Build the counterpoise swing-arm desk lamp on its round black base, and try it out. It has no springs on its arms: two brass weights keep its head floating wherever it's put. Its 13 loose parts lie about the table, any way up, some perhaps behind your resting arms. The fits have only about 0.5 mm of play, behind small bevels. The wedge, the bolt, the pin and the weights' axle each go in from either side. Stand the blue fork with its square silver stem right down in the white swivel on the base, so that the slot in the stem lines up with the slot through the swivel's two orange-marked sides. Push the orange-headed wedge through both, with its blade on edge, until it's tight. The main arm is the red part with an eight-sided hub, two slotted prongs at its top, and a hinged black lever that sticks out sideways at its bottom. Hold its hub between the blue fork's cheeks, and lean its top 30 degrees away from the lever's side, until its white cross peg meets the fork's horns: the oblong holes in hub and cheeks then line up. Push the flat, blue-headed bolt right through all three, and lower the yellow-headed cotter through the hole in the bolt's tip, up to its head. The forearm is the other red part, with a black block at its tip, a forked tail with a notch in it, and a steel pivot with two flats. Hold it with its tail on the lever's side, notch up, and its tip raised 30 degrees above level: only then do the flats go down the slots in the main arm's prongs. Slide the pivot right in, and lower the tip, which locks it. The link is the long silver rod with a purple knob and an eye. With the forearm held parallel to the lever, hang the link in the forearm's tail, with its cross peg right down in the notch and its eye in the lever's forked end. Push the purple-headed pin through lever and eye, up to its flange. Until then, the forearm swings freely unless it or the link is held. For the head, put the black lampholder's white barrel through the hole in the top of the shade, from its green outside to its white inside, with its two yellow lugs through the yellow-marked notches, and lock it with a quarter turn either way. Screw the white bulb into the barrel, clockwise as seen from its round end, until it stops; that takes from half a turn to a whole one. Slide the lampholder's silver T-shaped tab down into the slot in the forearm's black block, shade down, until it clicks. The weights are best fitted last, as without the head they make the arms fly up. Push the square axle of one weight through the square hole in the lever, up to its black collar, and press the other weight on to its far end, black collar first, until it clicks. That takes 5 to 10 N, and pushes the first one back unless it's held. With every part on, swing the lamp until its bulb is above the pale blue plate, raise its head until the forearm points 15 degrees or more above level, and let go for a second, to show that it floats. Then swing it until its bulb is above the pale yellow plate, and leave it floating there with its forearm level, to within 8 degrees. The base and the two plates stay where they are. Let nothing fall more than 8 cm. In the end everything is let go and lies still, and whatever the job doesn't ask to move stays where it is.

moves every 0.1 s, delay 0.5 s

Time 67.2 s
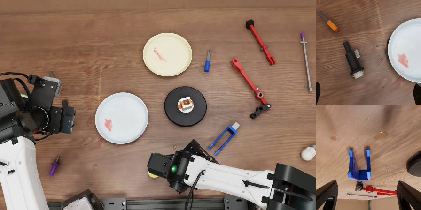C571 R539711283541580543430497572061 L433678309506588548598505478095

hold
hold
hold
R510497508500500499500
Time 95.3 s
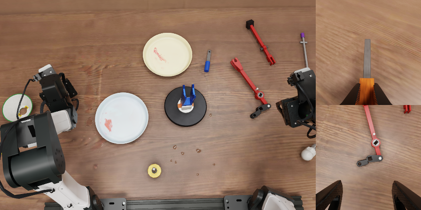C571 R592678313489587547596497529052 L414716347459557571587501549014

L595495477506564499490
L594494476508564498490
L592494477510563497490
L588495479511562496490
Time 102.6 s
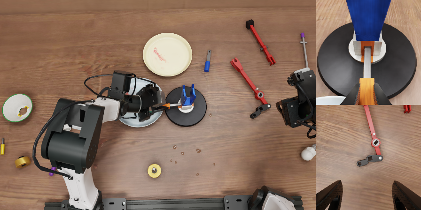C571 R592678313489588547596497528031 L511720325586549510512500401014

R429520524473509544500 L508501501
R428518525473509545500 L504501501
R432515525475509543500 L502501500
R435511524476508541500
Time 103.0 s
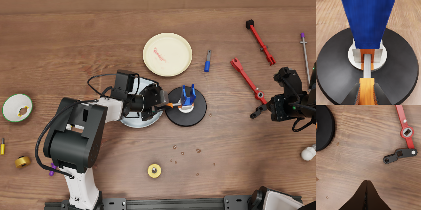C571 R580689315468591526594527521000 L513720325587548510511500401014

R443506522479507537500
R449504521481506534500
R456500518485505529500
R461498516488504525500
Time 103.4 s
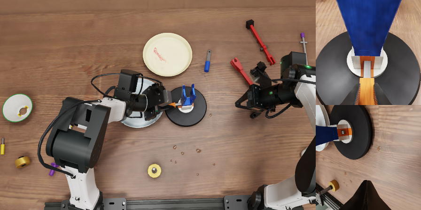C571 R561701320435576502576565498000 L515720325587549510511500401014

R466494512493503518500
R470492509496502512500
R476491503496501508500
R480494496493500506500
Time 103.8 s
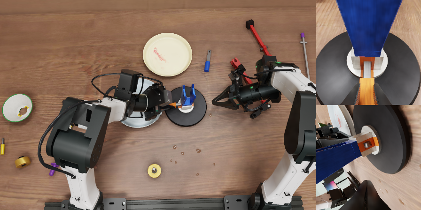C571 R544710325412547492547584472000 L516720325587549510512500401014

R483494496495500504500
R484493497497500504500
R487491495497499504500 L502500501
R490488495497499504500 L504500501
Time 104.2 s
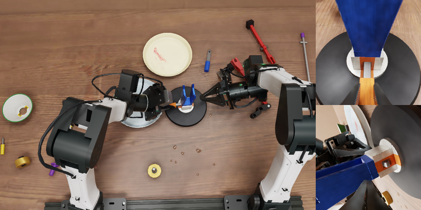C571 R537710329407536494536588470000 L516720325587549510512500401014

R492488497500498504500 L506500501
R492488497501498503500 L507500501
R491488497501498504500 L508498501500501499490
R490488496501498504500 L508496500501502497490
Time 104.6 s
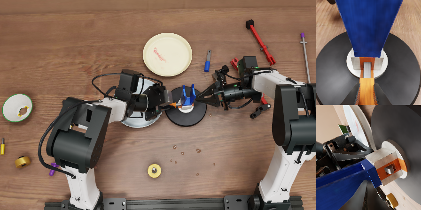C571 R533711328406535494535587466000 L516720325587549510512500401014

R490489496501498504500 L508495499501502495490
R491490495500498504500 L509494499502503494490
R490490495500497505500 L510492499502505495490
R489490494500497505500 L511490500502507496490
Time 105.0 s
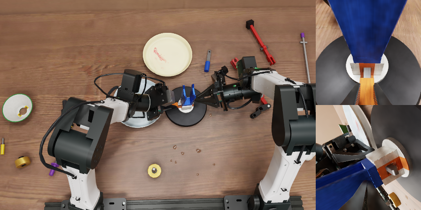C571 R533711328406534493534587464000 L518720325586550511512501401014

R489490496501497505500 L511489500503506497490
R489490495501497505500 L511488500503505498490
R492491498502498504500 L506492500502501499490
R496492500502499503500 L502496500501498499490
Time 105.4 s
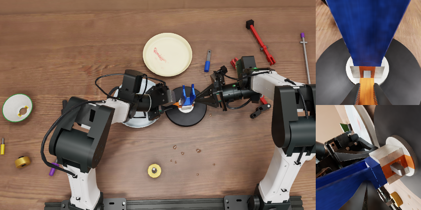C571 R532710328406534493534587464000 L518720326587548511512501401014

R497493500502499503500 L499498501500499499490
R498494501502499502500 L497500501
R498494501 L498500501
R498494501502499502500 L498500501
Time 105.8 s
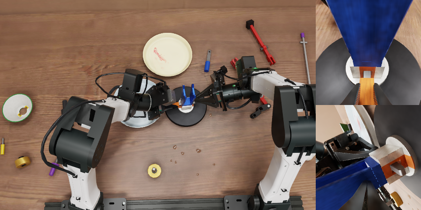C571 R532710328406534493534587464000 L518720326587549510511500401014

R498494501503499502500 L498500501
R498494501503499502500 L498500501
R498494501502499502500 L498500501
R498494501502499502500 L498500501
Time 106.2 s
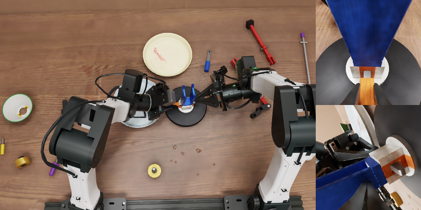C571 R532710328406534493534587464000 L518720326587548510512500401014

R498494502503500502500 L498500501
R498494502503500502500 L498500501
R498494501
R498496500
R498497500
R498498500
R499499499
hold
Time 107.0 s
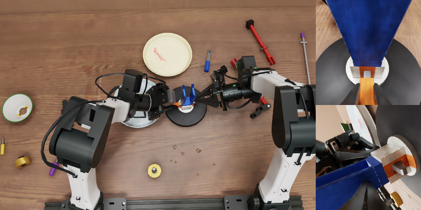C571 R532709328406533493533587465000 L518720326587548510512500401014

hold
hold
hold
hold
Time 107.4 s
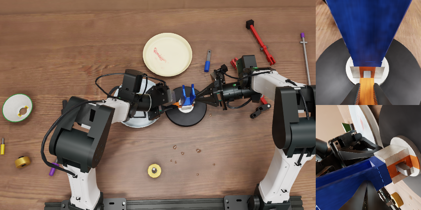C571 R532709328406533494533588466000 L518720326587549510512500401014

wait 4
L501499500500500501518
L500499500500500501518
L500499500500500501514
L500498502
L501498502
L500498502
R506500501 L497490502
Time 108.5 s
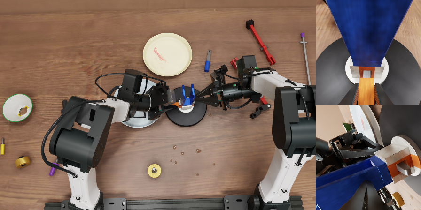C571 R532708328405532494532588465000 L518721325587549509511499401029

R512500501 L494483501
R518501505 L493474502
R524502513506500499500 L492465505505499499500
R531506517509500497500 L489461506506499498500
R538512518510500495500 L487462506505498498500
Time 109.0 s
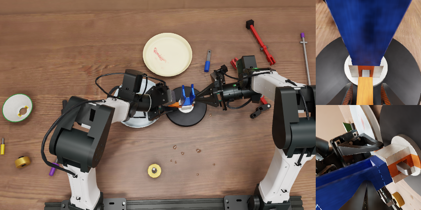C571 R532708327405531493532588464000 L518721325586549508511497401030

R541516518518497488500 L477466503503493501500
R542519518525494481500 L469470500502488503500
R544519516529492475538 L455471496499481506500
R547517515530491471538 L444478490494475509500
